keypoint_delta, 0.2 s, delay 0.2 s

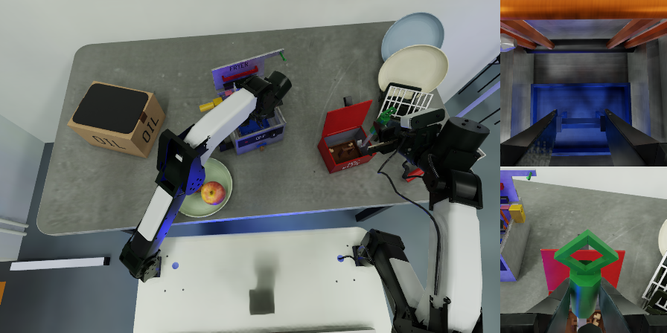R 305 548 337, -27 48 83, 95 1 31, 22. L -5 722 475, -16 90 41, 94 1 35, 38. Camera 801, -1 92 38, 100 2 0

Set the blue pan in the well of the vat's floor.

R500500500520501506478501493 L500511500464499487535500513
